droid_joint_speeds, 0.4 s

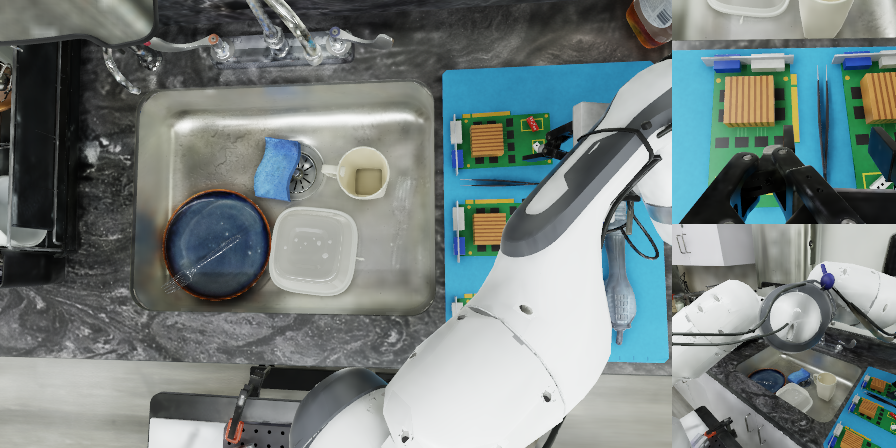R joints -27 57 -29 -56 47 81 36, 574 -364 76, 1 58 -82, 100 -2 0, 58. Camera 444 -185 865, 8 13 -99, 2 -99 -13

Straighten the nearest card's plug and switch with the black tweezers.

[0.09, 0.01, 0.02, -0.15, 0.00, 0.15, -0.04, 0.76]
